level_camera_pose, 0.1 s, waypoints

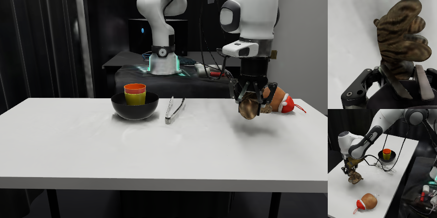R 257 295 787, 0 100 0, 91 0 -41, 51. Camera 373, 0 34 94, 100 1 0
R564574447500600500591500459051

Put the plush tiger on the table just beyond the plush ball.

R572574448499600500591501459011
